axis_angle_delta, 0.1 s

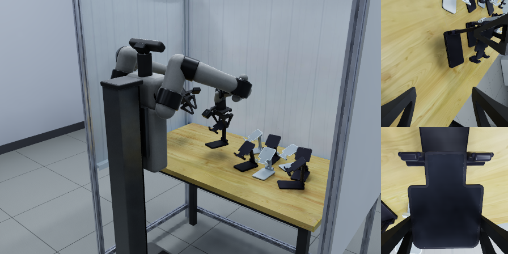R 456 -64 166, 16 -4 -99, 27 96 1, 67. L 453 133 204, 2 -74 -67, -35 -64 69, 63. Camera -1053 -1133 821, 71 61 -34, 65 -76 0

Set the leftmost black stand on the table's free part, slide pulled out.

right position: -0.1 1.2 0.9; rotation: 0.00 -0.15 0.99 3.1; gripper: 5.2
left position: 0.2 -0.7 -1.0; rotation: -0.93 0.31 0.19 5.4; gripper: 6.2
